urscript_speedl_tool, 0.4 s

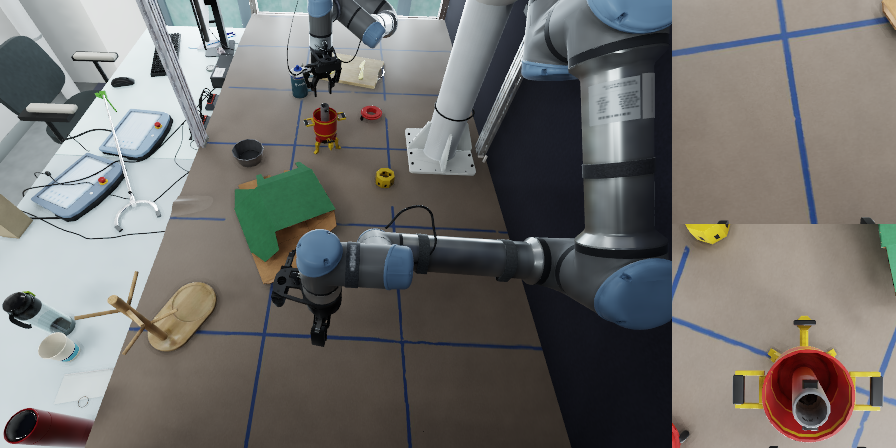R -42 763 1135, 1 100 0, -95 1 -30, 54. L -15 791 279, 3 100 -2, 20 2 98, 88. Camera 1008, 1 82 57, 100 -1 0

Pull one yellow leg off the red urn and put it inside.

speedl(in_tool([0.004, -0.001, 0.004, 0.00, 0.00, 0.00]), a=5) # right
rq_move(96) # right
speedl(in_tool([0.000, 0.000, 0.000, 0.00, 0.00, 0.00]), a=5) # left
rq_move(0) # left
